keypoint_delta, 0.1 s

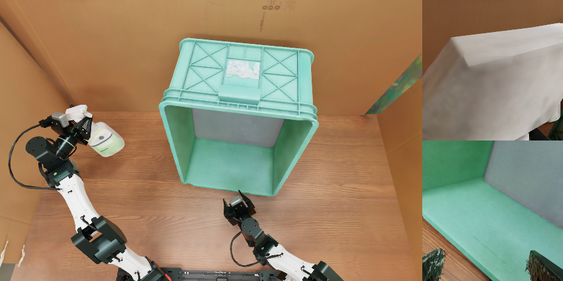R 62 1035 265, -38 27 89, 86 -25 44, 60. L -448 779 483, 39 0 92, 90 -21 -38, 40. Camera 1178, -2 90 44, 100 2 0

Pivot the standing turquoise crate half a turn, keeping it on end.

R452487508526479529548487503 L500500500464508515536492485
